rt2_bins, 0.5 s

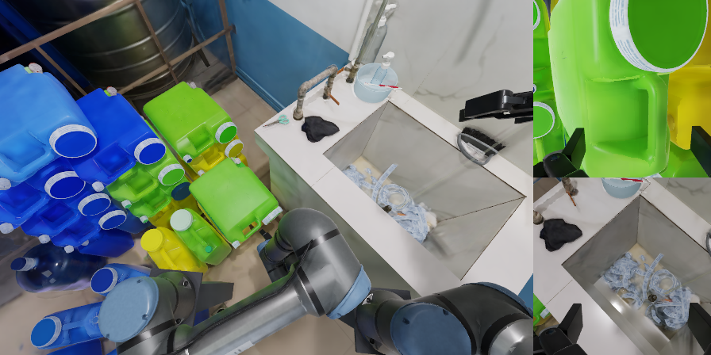R 373 -363 405, 46 0 -89, 0 -100 0, 88. L 265 70 -334, 64 67 -37, -26 -26 -93, 87. Camera 74 -3 753, 41 7 -91, 8 -100 -4

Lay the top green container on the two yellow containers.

1 128 128 128 128 128 128 0 128 128 128 128 128 128 3
